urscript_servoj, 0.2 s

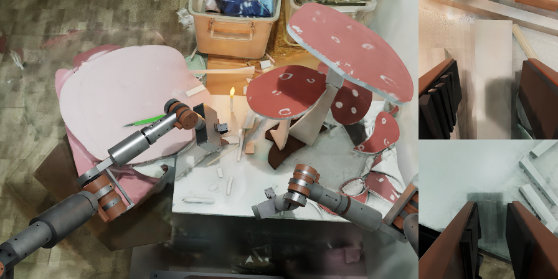R joints -57 71 38 -107 30 101 46, 344 -163 27, 20 8 -98, 40 -92 1, 18. L joints -134 -99 130 -47 -44 59 40, 585 -2 33, 9 -55 -83, -99 -16 0, 37. Camera 23 14 1201, 43 3 -90, 4 -100 -1
servoj([-0.9935, 1.2448, 0.6585, -1.8639, 0.5310, 1.7562, 0.8006]) # right
rq_move(191) # right
servoj([-2.3412, -1.7319, 2.2772, -0.8140, -0.7652, 1.0282, 0.7029]) # left
rq_move(125) # left

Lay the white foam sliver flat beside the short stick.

servoj([-1.0048, 1.2468, 0.6530, -1.8445, 0.5197, 1.7324, 0.7978]) # right
rq_move(197) # right
servoj([-2.3674, -1.7689, 2.2699, -0.7091, -0.7831, 0.9802, 0.7591]) # left
rq_move(129) # left
